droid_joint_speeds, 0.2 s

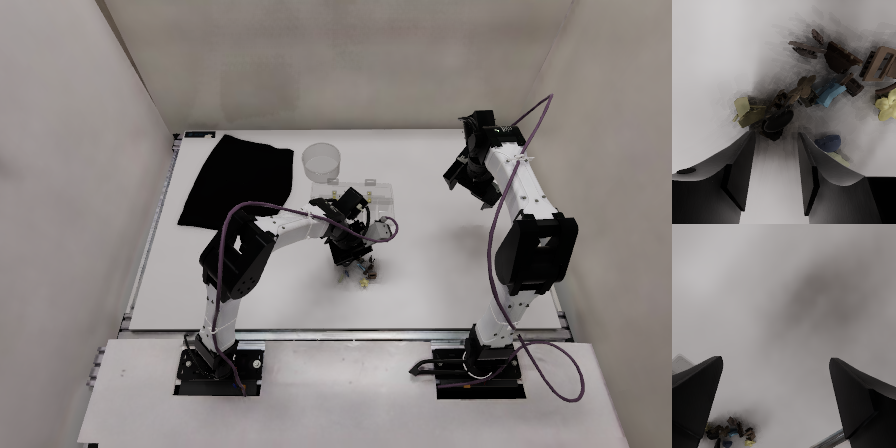R joints 2 106 100 -68 17 44, 388 -316 166, 29 -29 -91, -70 -71 1, 86. L joints -44 115 79 -35 11 30, 289 1 17, 10 -37 -92, -97 -24 -1, 36. Camera -183 23 954, 52 1 -85, 0 -100 -1

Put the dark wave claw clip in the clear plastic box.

[0.00, 0.00, 0.00, 0.00, 0.00, 0.00, 0.01, 0.00, -0.03, -0.02, 0.03, -0.01, -0.01, 0.65]
